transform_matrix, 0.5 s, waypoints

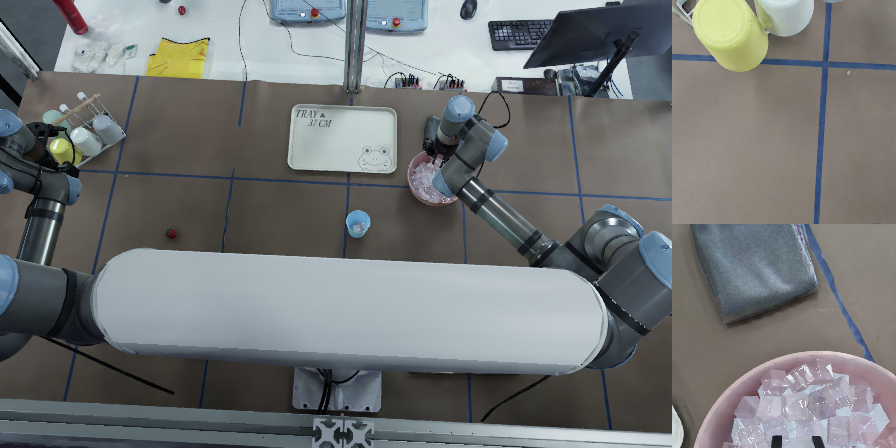R 635 -295 124, 0 0 -100, -45 -89 0, 23. L 457 840 230, -4 1 -100, 6 -100 -1, 88. Camera -173 14 1633, 36 1 -93, 4 -100 1
right matrix: 0.893 -0.449 0.000 0.635 -0.449 -0.893 -0.001 -0.295 0.000 0.001 -1.000 0.124; gripper: 0.023
left matrix: 0.998 0.055 -0.038 0.457 0.056 -0.998 0.011 0.840 -0.037 -0.013 -0.999 0.230; gripper: 0.088

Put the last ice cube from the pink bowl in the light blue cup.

right matrix: 0.895 -0.446 0.003 0.629 -0.446 -0.895 0.003 -0.288 0.002 -0.004 -1.000 0.147; gripper: 0.000
